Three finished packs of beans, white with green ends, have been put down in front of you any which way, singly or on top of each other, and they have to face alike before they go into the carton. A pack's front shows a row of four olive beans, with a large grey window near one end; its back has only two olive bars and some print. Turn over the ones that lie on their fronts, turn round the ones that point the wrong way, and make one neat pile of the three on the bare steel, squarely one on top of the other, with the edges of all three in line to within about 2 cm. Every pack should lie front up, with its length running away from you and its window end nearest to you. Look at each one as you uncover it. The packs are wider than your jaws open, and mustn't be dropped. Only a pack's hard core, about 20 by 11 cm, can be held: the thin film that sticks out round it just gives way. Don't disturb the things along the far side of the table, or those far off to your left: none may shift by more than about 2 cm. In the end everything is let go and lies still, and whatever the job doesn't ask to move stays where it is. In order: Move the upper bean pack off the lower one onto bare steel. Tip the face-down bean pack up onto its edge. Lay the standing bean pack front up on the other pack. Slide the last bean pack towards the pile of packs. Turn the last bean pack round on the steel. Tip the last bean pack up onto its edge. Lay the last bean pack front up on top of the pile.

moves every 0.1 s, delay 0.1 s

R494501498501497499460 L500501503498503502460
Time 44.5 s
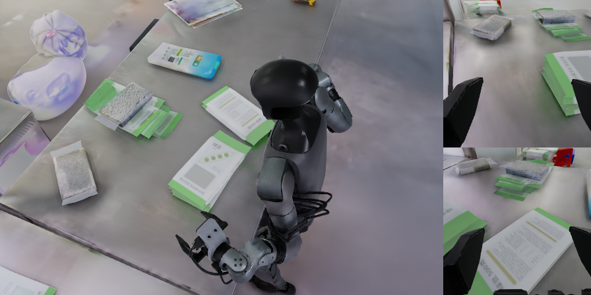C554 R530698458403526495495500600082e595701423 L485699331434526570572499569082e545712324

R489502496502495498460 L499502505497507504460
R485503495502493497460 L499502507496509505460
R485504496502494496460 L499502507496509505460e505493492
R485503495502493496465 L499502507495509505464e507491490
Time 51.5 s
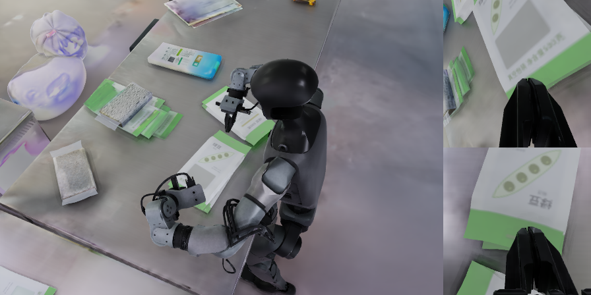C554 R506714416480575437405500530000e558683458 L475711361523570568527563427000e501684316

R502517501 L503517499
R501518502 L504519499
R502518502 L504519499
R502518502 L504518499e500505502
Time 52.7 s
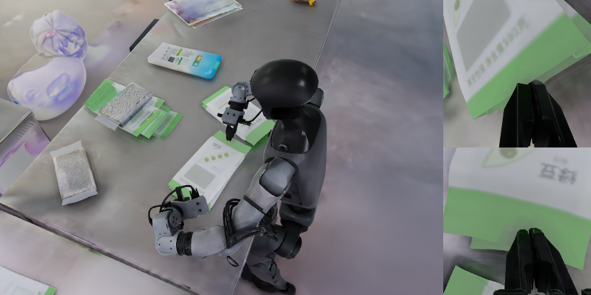C554 R507729416479575437405499531000e561689456 L477728361523569568528563427000e501693320

R502514500 L501513499
R501515500 L501513500
R499511495500498500500 L503509504
R497505490499498501500 L505503508501502500500
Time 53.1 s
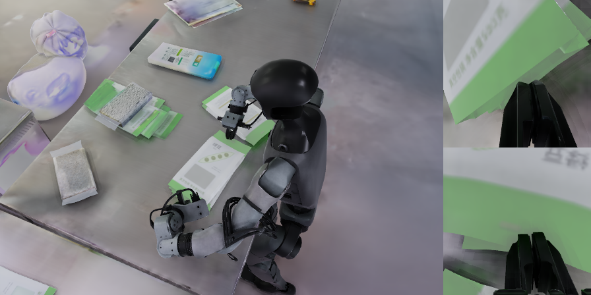C554 R507733416479575437405499530000e561691455 L477732361522569568528563427000e501695321

R496500486499498501500 L508499513502502500500
R496498484498498501500 L509498515503502500500
R497498487499498501500 L508499512503502499500
R497499487498498501500 L506499512503502500500
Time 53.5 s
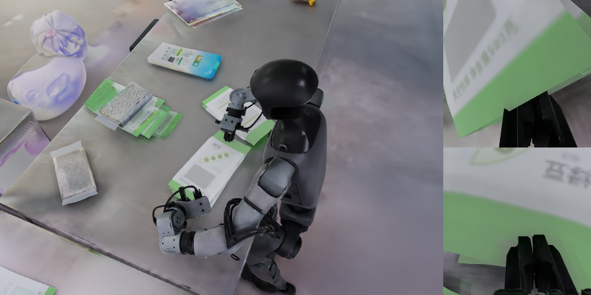C554 R505733413479574436405499530000e559692454 L479731364523567570527565429000e503696321

R496497484497497502500 L507499512503502499500
R492497489497497502500 L512498510503502500500
R489498494497497502500 L516497509504502499500
R485498497497497503500 L521496510504503500500
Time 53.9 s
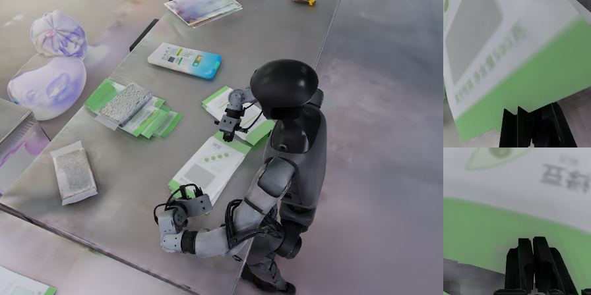C554 R504733413481575436405501530000e557693454 L480731364521568570529564429000e504697319

R483497498497497503500 L523496511505504500500
R483497498496497503500 L523495512506504500500
R485497495496496502500 L520494513506504500500
R486497493496496502500 L520494514506504500500
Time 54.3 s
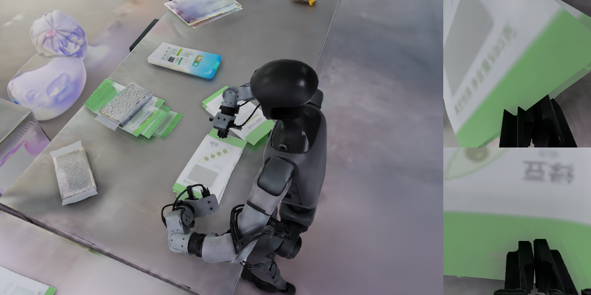C554 R499734417480575436405501531000e553693453 L485731365522569569528563428000e509697316

R485497492496496502500 L521494514506503500500
R484497491496496502500 L522493515506503500500
R486497489496495502500 L519493515506502500500e513509498
R487497488496494501500 L518493516507502500500e512509499
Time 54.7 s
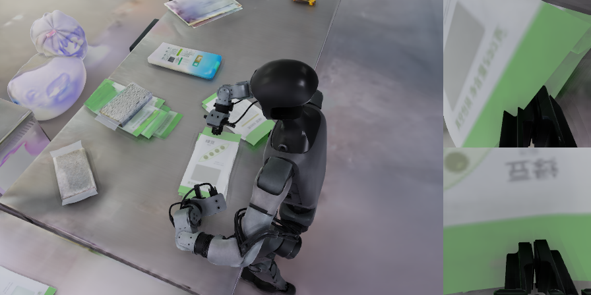C554 R493734420478575437406501534000e549693452 L490731366523570568527563427000e513697314

R487498487496494501500 L518492517507501500500
R487498486495494501500 L519492518506501500500
R490499485496494500500 L516492518506501500500
R491499484496494500500 L515493519506501500500
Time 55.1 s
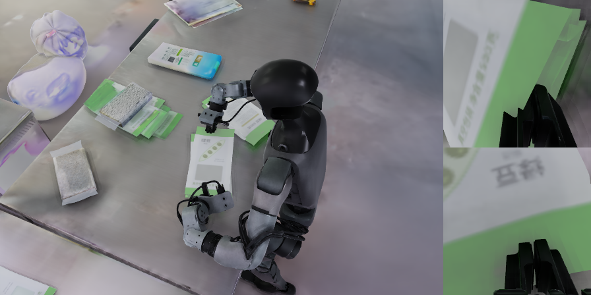C554 R487734421477575437406501535000e544692451 L496731368524570567526562426000e516698313

R491500483496493499500 L516493519506500500500
R490500482496493499500 L518493520506500500500
R493500481496493499500 L515493519506500500500
R494500481496493499500 L512493519506500500500
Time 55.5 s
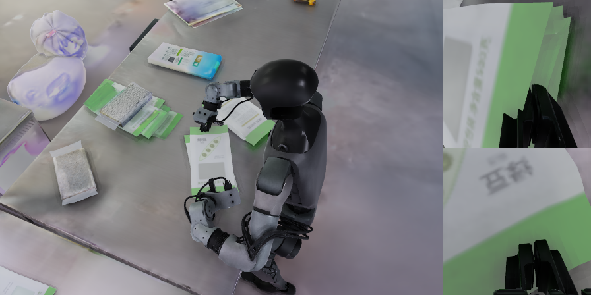C554 R482734422476575438407500536000e539692449 L500732371524570567525562426000e519700312

R494501480496493499500 L513493520506499500500
R493501480497493498500 L515494522506499500500
R495501479497492498500e485496492 L512494520505499500500
R497502479497492498500 L510494521505499500500
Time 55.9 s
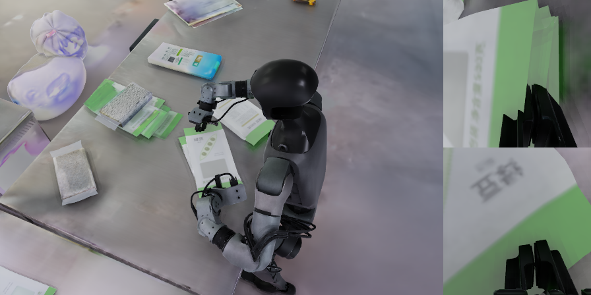C554 R478734422476576439407500536000e535691447 L505732374524571567524562425000e521701313

R497502477496493498500 L511494521505499500500
R497503477496493497500 L512495523505499501500
R498503477496493497500 L509494521505499501500
R497502480497493497500 L511494519505499500500
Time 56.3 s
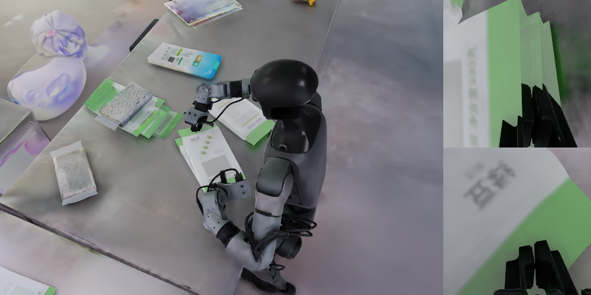C554 R474735422475576440407500538000e531689444 L508733378524572565524561424000e523704314

R495502482498493498500 L512494518505499500500
R498502483498493498500 L510494516505499500500
R498502490499494499500 L511495509504500500500
R497502496500496499500 L512496503503501500500
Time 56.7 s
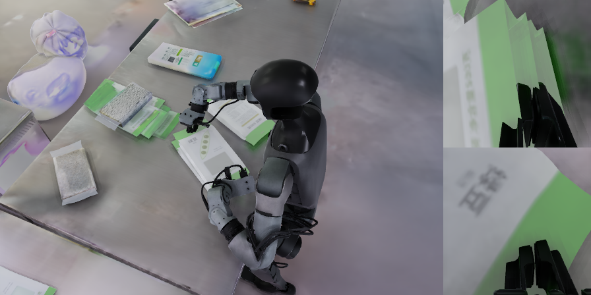C554 R472735420476575438407500537000e527688441 L511733381524571566524561425000e524705315

R494501501501497500500 L514497499502502499500
R496501502 L512498498
R496485505503500500500 L512484497
R495469506 L512468497500503499500
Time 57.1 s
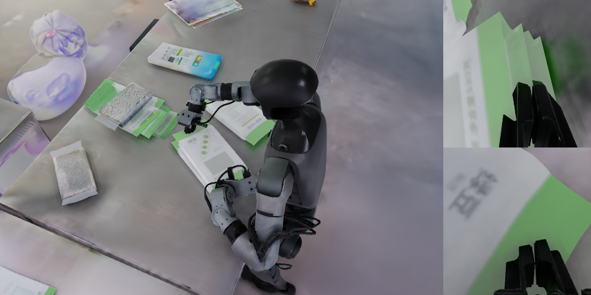C554 R470734421476575438407501537000e524685440 L513731380524571566524562425000e525704314

R495452501 L511452498
R496446497 L510445499e490489494
R498463496 L508462501e494494497
R499483494 L508483501
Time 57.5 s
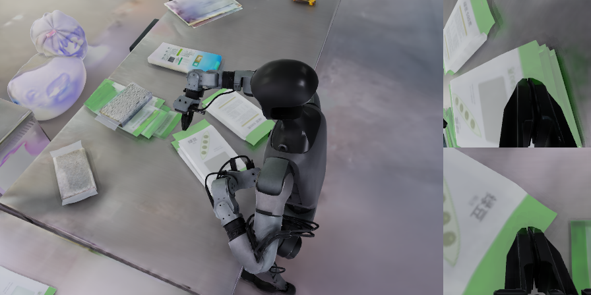C554 R468718423476576440407499536000e525681443 L515714379525571566522562425000e523700312

R500496495 L505497500
R500497496 L505500500
R500497496 L505500500
R499497497 L505500500
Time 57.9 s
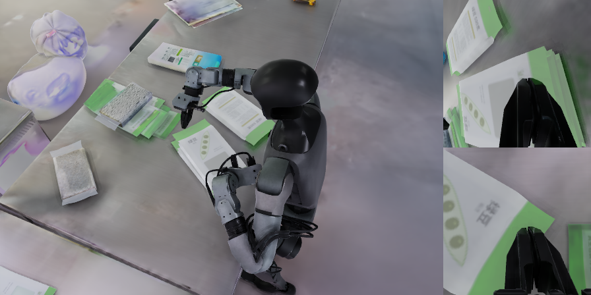C554 R468717422477576439407500536000e525680444 L515714379526570566523562425000e522700312

L503501500
L502501500
hold
hold
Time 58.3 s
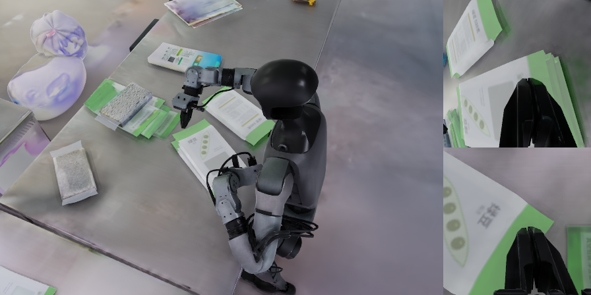C554 R468717422477576439406500535000e525680444 L516714379527570566523562425000e522700312

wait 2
R498500501501501502540 L495498502499499500540
R496500501502502503540 L490495504498498499540
R495499502504503503534 L486493505497498498540
R495500504504504503515 L487493504497499497540e477487501
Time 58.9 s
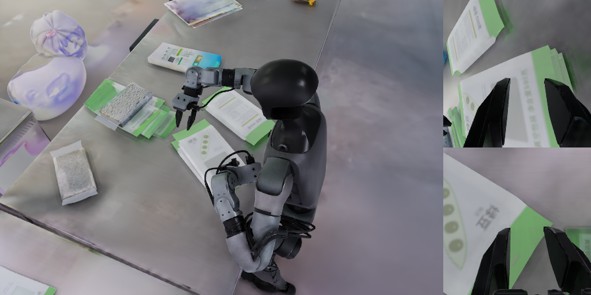C554 R467716421475576440407497536041e525680444 L513712381526571565523561424045e518699313

R495501506505505503500 L487493504497499497537e478484501
R495501506505504503500 L487493504497498497522
R495500506505504503500 L486492506498497497507
R495501506505504502500 L486493504497498497500
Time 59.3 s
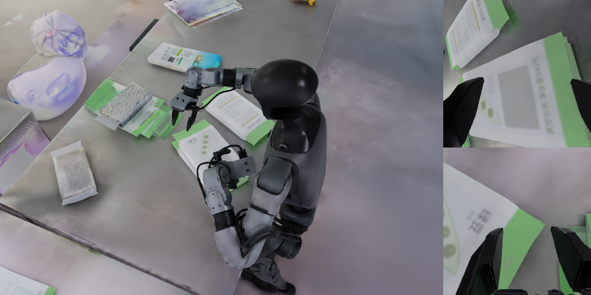C554 R465716422470577444408493540046e526680444 L508710382526573563526558423081e511695314

R496500506505504503500 L485494504496498498500e482487505
R497501506506503503500 L485494504496498498500e482484504
R498499504506502504500e504496506 L485494504496497497500
R498500505507502504500e504496506 L485493505497497496500
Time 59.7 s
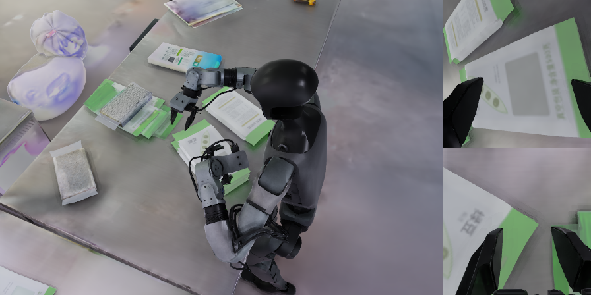C554 R464716423465579450410487542046e526680445 L504708384527575560528554420081e505692316

R498499502505502503500 L484493505496497497500
R497498500505501504500 L484493505496498498500
R497498503505502504500 L484493505496498498500e486486508
R498498503504502504500 L487495503497498498500e489484504
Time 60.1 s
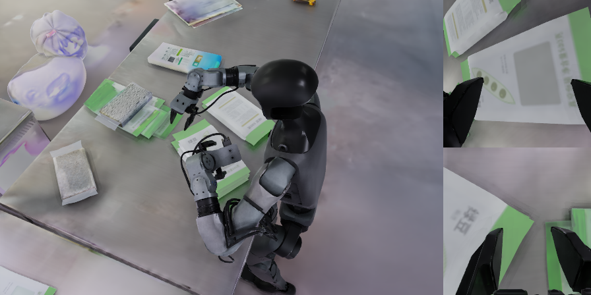C554 R463716423461580454411481542046e527679446 L498705386528577557530549418081e500690319

R501499503505501504500 L486496503496497498500
R503499503507499504500 L486495505496497497500
R504498503508498505500 L482494506495497498500
R504498502509498505500 L482495505495496497500
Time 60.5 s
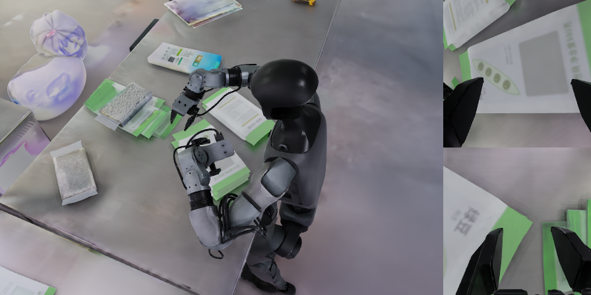C554 R464716422459581458411475539046e529679448 L494704387529580553533543416081e496686322

R505498502509498506500 L481495505495496498500e489485509
R503499503506499504500 L486495503497497499500e492483504
R505499502507498504500 L487496503496497498500
R507498501508496505500 L486497505496497497500
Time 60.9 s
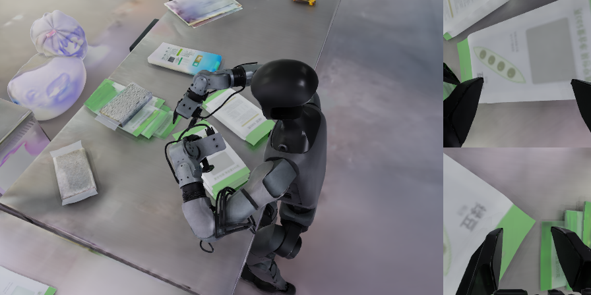C554 R466716421457582462411469534046e531679450 L490704388531582548537536414081e492683326

R510497500510494507500 L481495506495496498500
R508497500509495506500 L482495504495496499500e492487510
R509496499509494506500 L482495504495496499500e492484510
R511496499510494507500 L484496504494496498500
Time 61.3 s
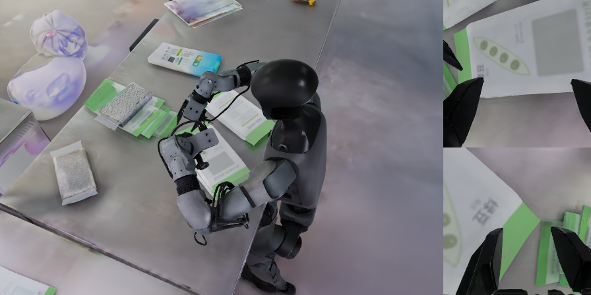C554 R470715420455583466411461523046e534679452 L485703390531585542540529413081e490681330

R513497499510493508500 L485497505494496497500
R509497499508494506500 L487496504496497498500
R509496499507494506500 L487496503497497500500
R510496499507493506500 L487496503497497500500e496485507
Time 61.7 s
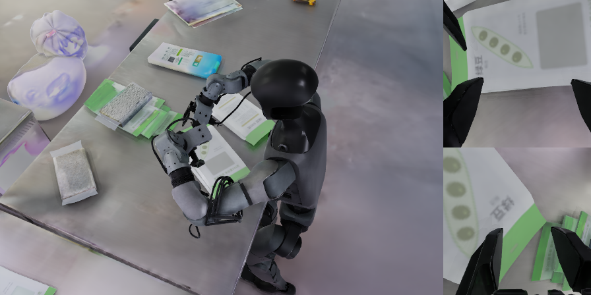C554 R475715419453583470412454512046e538678454 L481705391535586537544519413081e487679334

R512496498508492507500 L486495504496497500500e495482508
R510497497507493506500 L489496504497497499500
R511497497507493506500 L492498504498497498500
R512497497506492506500 L493497504498497499500
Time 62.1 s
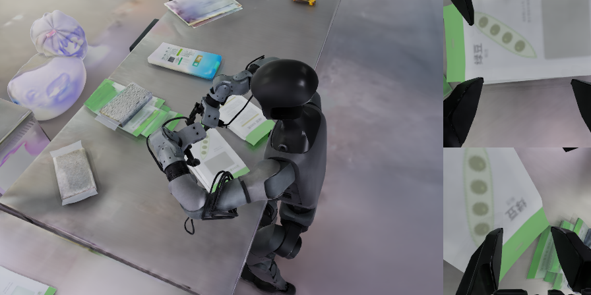C554 R480715417452583471414449499046e541677456 L478706392536588532547513413081e486676337

R513497497506492506500 L492495504498497500500
R513496496506491506500 L492495504498497500500e498486506
R513496496506491506500 L492496503498498501500e498484505
R513497497506491506500 L496497503499498500500
